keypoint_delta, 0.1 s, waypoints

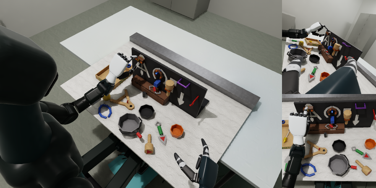R 185 684 310, -33 5 94, 87 -36 32, 95, tips -2 28 199, 4 137 199, -12 80 139, -35 88 135, -57 99 133. L -28 706 806, 82 21 54, 17 -98 12, 50, tips -17 70 179, -7 172 173, 5 111 123, 28 117 119, 51 127 115. Camera 942, 0 77 63, 100 0 0

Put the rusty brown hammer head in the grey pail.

R500500500500499499500499500 L507501503500505499501496500t500500500i500501500
